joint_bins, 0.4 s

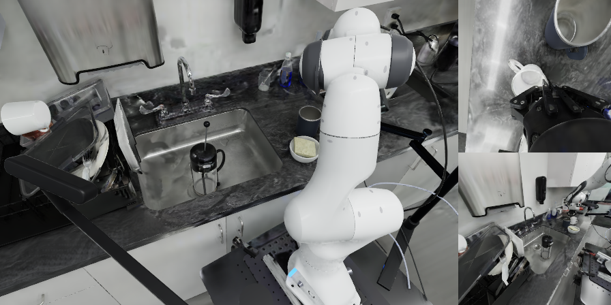R joints -22 29 -27 -105 18 129 17, 442 -466 74, -3 -1 -100, 97 22 -3, 5. Camera -167 375 863, 58 -32 -75, -48 -88 0

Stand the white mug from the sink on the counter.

128 128 128 128 127 128 128 98
